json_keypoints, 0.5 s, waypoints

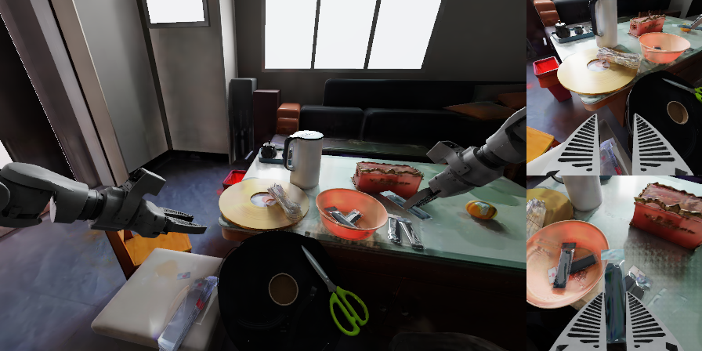R 592 -451 140, 47 16 -87, 30 -95 -1, 32. L 495 215 142, 56 -52 -65, -69 -73 0, 56. Base. Camera 31 23 531, 89 0 -45, 0 -100 0
{"right": {"points": [535.9, -469.6, 244.4, 584.6, -425.9, 140.4, 600.2, -475.9, 139.9]}, "left": {"points": [428.4, 277.5, 219.8, 469.1, 187.0, 142.3, 521.4, 242.5, 142.5]}, "base": [0.0, 0.0, 0.000]}

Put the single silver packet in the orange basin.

{"right": {"points": [584.8, -349.0, 242.3, 639.7, -323.2, 138.2, 645.1, -342.4, 138.3]}, "left": {"points": [428.2, 277.5, 219.7, 468.3, 186.3, 142.2, 521.8, 243.1, 142.3]}}
